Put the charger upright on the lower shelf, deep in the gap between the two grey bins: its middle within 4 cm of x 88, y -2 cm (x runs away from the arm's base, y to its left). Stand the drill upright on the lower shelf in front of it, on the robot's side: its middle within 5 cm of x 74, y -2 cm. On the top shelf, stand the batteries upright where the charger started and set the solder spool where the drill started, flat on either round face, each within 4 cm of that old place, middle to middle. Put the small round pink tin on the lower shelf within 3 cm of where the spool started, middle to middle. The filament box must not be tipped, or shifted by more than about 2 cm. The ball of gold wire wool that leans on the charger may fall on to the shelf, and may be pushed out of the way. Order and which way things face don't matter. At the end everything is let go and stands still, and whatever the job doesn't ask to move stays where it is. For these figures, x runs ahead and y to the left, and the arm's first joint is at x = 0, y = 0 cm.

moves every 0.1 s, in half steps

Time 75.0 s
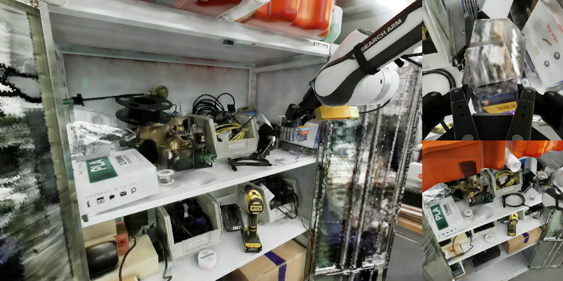C513 R576530438482569570597500525055e614461286

R452510438494508498490
R443504436496508498490
R456502443496508500490
R454500440496508498490
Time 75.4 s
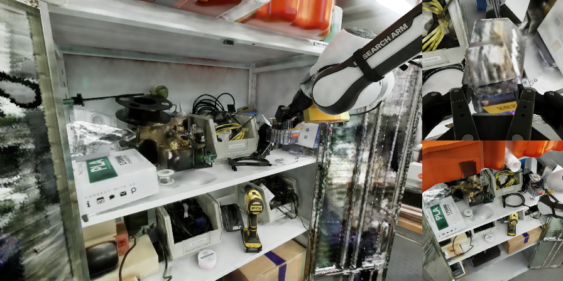C513 R565531433482570569597501524055e612460284

R452500438496508498490
R445500436498510496490
R462500443498510496490
R460500443498510496490
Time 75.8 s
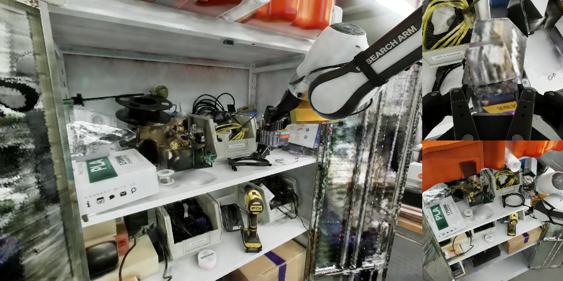C513 R554532426482570569597501524055e611460281

R460498443498510496490
R452498440498510496490
R468498451498510496490
R466496451500510496490
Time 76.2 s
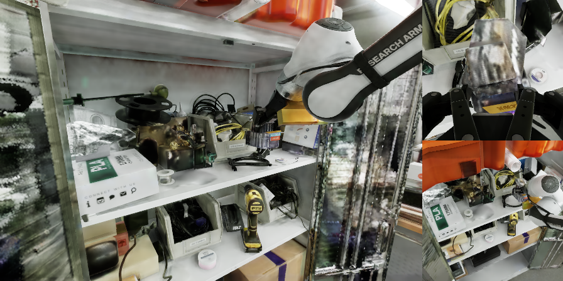C513 R543532420482571568597502523055e609460279

R462496451500512496490
R452496448500512496490
R465494459500510496490
R461494461502510494490
